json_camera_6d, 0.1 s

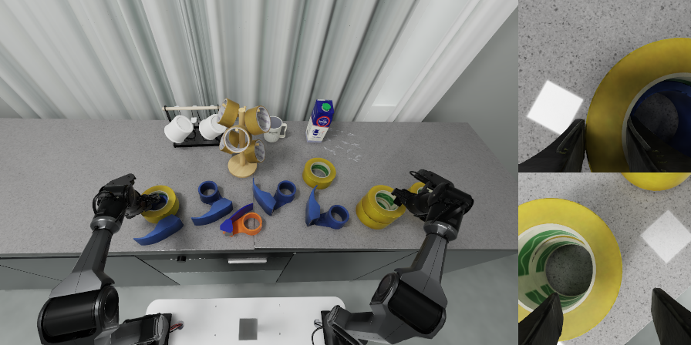R 479 112 712, 22 24 94, 77 55 -32, 56. L -406 121 763, -23 24 94, 85 -41 32, 29. Camera 783, 4 -57 -82
{"right": {"position": [0.479, 0.112, 0.712], "rotation": [0.596, -0.800, 0.066, 0.771, 0.548, -0.324], "gripper": 0.056}, "left": {"position": [-0.406, 0.121, 0.763], "rotation": [-0.465, -0.878, 0.114, 0.855, -0.411, 0.317], "gripper": 0.029}}

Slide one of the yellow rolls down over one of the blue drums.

{"right": {"position": [0.471, 0.108, 0.714], "rotation": [0.567, -0.820, 0.074, 0.795, 0.521, -0.310], "gripper": 0.056}, "left": {"position": [-0.406, 0.126, 0.764], "rotation": [-0.465, -0.875, 0.134, 0.854, -0.404, 0.327], "gripper": 0.044}}
